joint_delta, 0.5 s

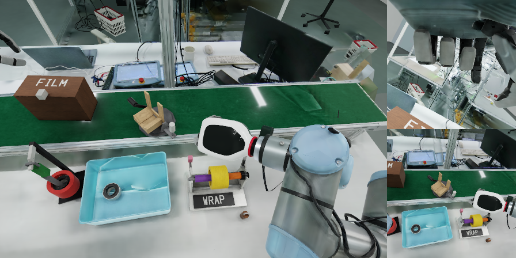R joints 37 -52 127 -242 -90 -154, 479 -70 265, 35 0 -94, 61 76 23, 35, tips 29 86 192, 31 138 195, 32 113 125, 3 132 142, -23 143 118. L joints -65 -116 -143 75 71 62, 589 485 491, 55 -67 -50, 78 63 0, 41, tips -21 90 196, -24 144 201, -19 114 125, -3 124 104, 16 127 84. Camera 154 25 818, 56 -4 -83, 1 -100 6

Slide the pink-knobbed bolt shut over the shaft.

R520665222456206203507t500501500i500500500m500500500 L500500500500500500507t500500500
